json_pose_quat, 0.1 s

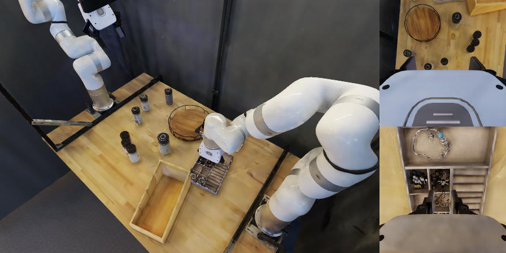R 44 -212 63, 0 0 -100, 15 -99 0, 27. L 39 278 488, 6 -41 -91, -100 -7 -3, 89. Camera -386 -436 895, 50 40 -77, 62 -79 0
{"right": {"position": [0.044, -0.212, 0.063], "rotation": [0.002, -0.997, -0.075, 0.001], "gripper": 0.027}, "left": {"position": [0.039, 0.278, 0.488], "rotation": [0.134, 0.711, -0.670, 0.166], "gripper": 0.089}}

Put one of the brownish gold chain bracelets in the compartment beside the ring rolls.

{"right": {"position": [0.015, -0.212, 0.047], "rotation": [-0.001, -0.996, -0.084, 0.002], "gripper": 0.016}}
